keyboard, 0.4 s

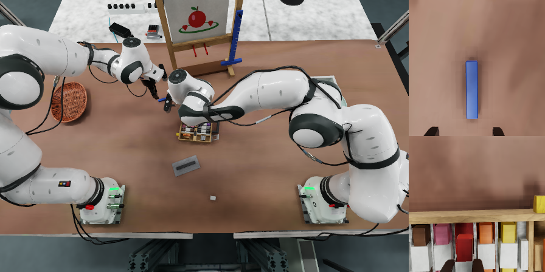R -101 866 435, 0 100 1, 10 -1 100, 17. L -292 858 591, 0 100 0, 33 0 -94, 47. Camera 928, -1 93 36, 100 1 0

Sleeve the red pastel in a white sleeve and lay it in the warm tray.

R> x17 L> a1 s1 x1
